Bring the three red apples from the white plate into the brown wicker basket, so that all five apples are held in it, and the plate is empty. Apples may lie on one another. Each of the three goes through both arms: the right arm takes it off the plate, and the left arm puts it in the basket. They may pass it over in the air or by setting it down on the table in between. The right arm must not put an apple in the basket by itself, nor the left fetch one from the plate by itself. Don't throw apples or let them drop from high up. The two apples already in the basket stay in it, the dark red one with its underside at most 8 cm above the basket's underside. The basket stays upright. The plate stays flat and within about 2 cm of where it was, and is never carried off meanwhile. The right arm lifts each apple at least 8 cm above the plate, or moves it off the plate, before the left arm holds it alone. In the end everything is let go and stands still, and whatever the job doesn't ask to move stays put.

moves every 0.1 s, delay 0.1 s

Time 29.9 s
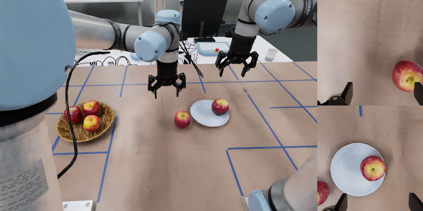C543 R575604404500600500600500495088 L509622390500600500599500513088

L553539481500492500500
L532523488500495500500
L517512493
L508506497
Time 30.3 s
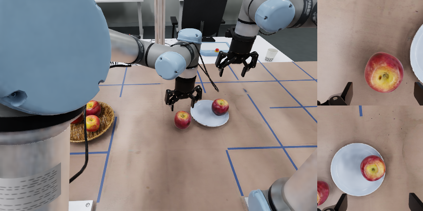C543 R575604404500600500600500495088 L524633385500600500598500521088

L504503499
L502501500
hold
hold
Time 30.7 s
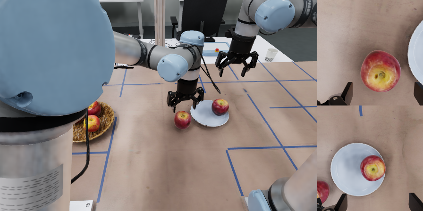C543 R575604404500600500600500495088 L525634384500600500598500522088

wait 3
R499505500 L499502500
R499511500 L499504500
R499517500 L499506499
R499521500 L499508499
R499523500 L499509499
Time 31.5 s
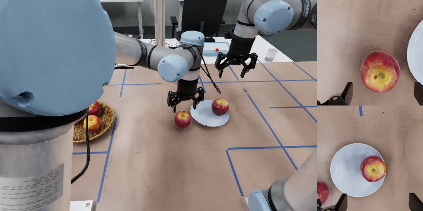C543 R574606404500600500600500495088 L525635385500600500598500522088

R500524500 L499510499
R500524500 L499510499
R500524499 L499510499
R499524499 L499510499
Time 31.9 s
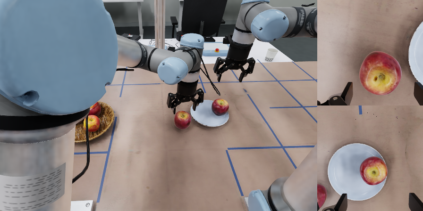C543 R574612405500600500600500495088 L525637384500600500598500522088

R499525499 L499510499
R499525499 L499510499
R499525499 L499510499
R499525499 L498509499
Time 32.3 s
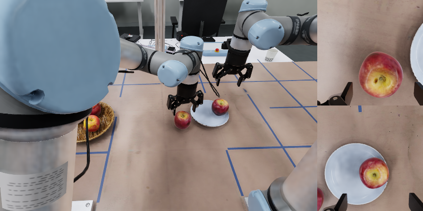C543 R574617404500600500600500495088 L525639384500600500598500522088

R500524499 L498509499
R500524499 L498509499
R500524499 L499510499
R500524500 L499510499
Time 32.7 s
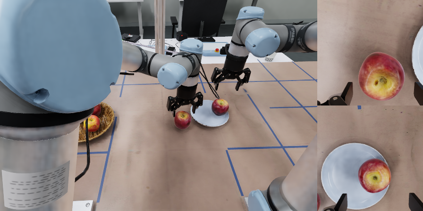C543 R574623404500600500600500495088 L525641384500600500598500521088

R499525500 L499510499
R499525500 L499510499
R499525499 L499510499
R499525499 L499510500
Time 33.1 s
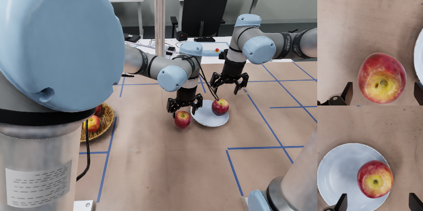C543 R574628405500600500600500495088 L525643384500600500598500521088

R499524499 L499510500
R500524499 L499510500
R500524499 L499509500
R500524499 L499509499
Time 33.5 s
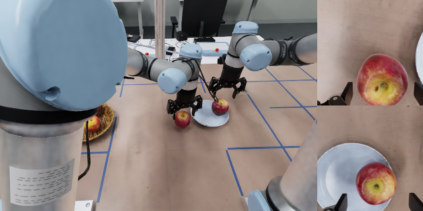C543 R574635404500600500600500495088 L525645384500600500598500521088

R500524499 L499509499
R500525499 L499510499
R500525499 L499510499
R500525499 L499510500
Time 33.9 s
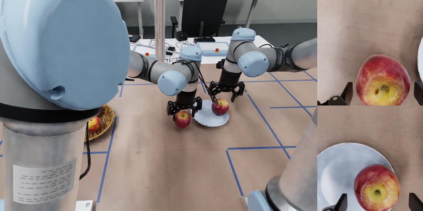C543 R574640404500600500600500495088 L525647384500600500598500521088

R500525499 L499510500
R500524499 L499510500
R500524499 L499510499
R500522499 L499511499
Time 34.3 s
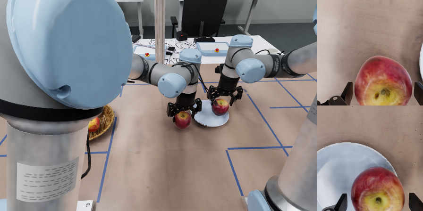C543 R574646404500600500600500495088 L525649384500600500598500521088

R500520499 L498512499
R500516499 L499512499
R500513499 L499511500
R500508500500500500492 L499508500500500500492
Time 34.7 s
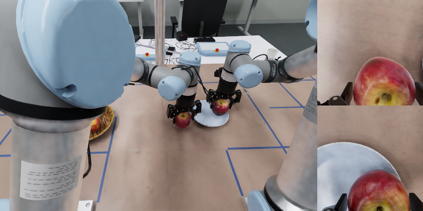C543 R574650404500600500600500495088 L525651384500600500598500521088

R500505500500500500492 L499505500500500500492
R500501500500500500460 L499502500500500500460
R500499499500500500460 L498499499500500500460
R500495499500500500460 L498496499500500500460
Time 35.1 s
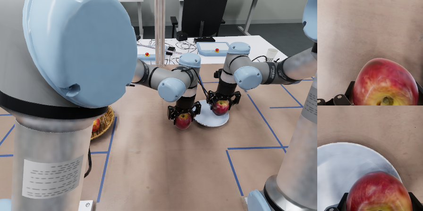C543 R574651405500600500600500495081 L525652384500600500598500521081

R500492499499500500460 L498493499500500500460
R496481499499500500460 L495482499500506500460
R493471500500500500460 L491471499500513500460
R477461499500500500460 L476462498500519500460
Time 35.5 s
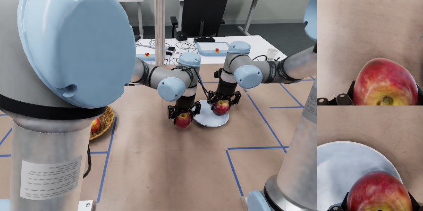C543 R573649404500600499600500495076 L525650384500600500598500519077

R463455498501500500460 L461455496500522500490
R448453497 L447454494500524500490
R439452496 L437454493499525500490
R433453495 L432455492499526500490
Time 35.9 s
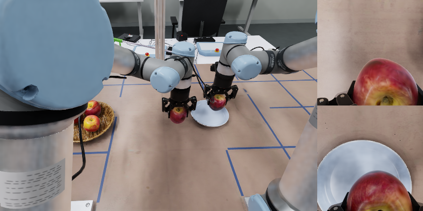C543 R564639403500600500600500495076 L515639383500600500600500500077

R431453495 L429455491499526500490
R433456495 L432458491500526500490
R437458495 L436461492500526500490
R449466496 L448469493500523500490
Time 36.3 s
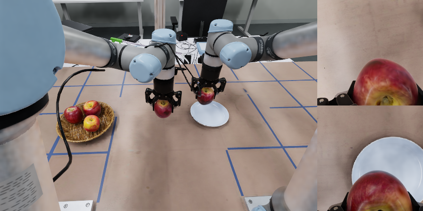C543 R548628402500600500600500495076 L499629381500600500598500478077

R459472497 L458475494500520500490
R473481498 L472484496500514500490
R484488499 L483490497500509500490
R492493500 L491495498500505500490
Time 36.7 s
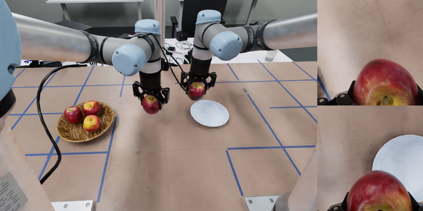C543 R539623401500600500600500495076 L490624380500600500593500465077

R496496500 L495497498
R499498500 L497499499
L498500499
hold
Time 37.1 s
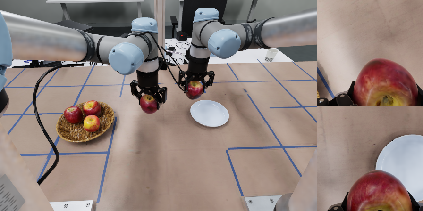C543 R537622401500600500600500495076 L489623380500600500592500461077

hold
hold
hold
hold
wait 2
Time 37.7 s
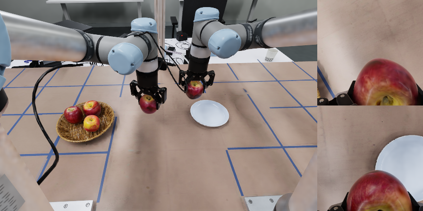C543 R537621401500600500600500495076 L488623380500600500592500461077

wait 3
L493499502
L472499507
L442499513
L406500516
L375501514
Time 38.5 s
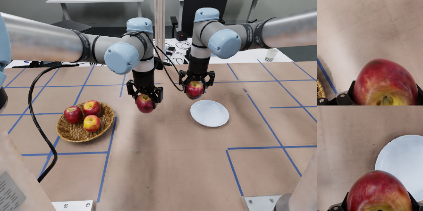C543 R538622401500600500600500495076 L482623381500600500592500461076

L394501509
L380502501
L371503490
L396503489
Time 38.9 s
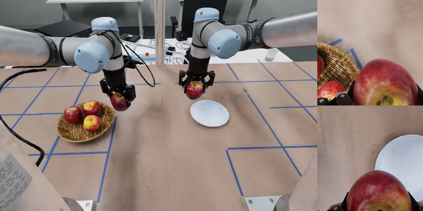C543 R537622401500600500600500495076 L451623384500600500592500461076

L388504479
L389506470
L391507463
L402507462
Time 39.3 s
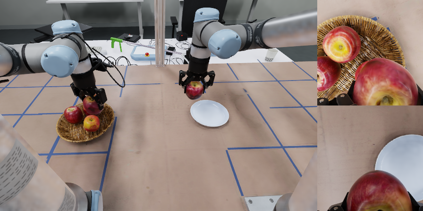C543 R537622401500600500600500495076 L424624378500600500592500461076

L425506467
L451504476
L472503485
L486501492
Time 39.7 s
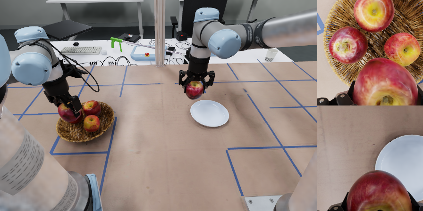C543 R537622401500600500600500495076 L408626371500600500592500461076

L493501496
L497500498
L499500498
hold
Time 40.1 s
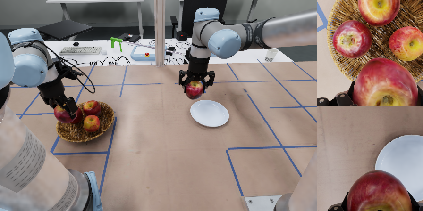C543 R537622401500600500600500495076 L405626370500600500592500461076

hold
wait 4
R496504500 L500504501
R493509500 L500507501
R490513499 L500511501
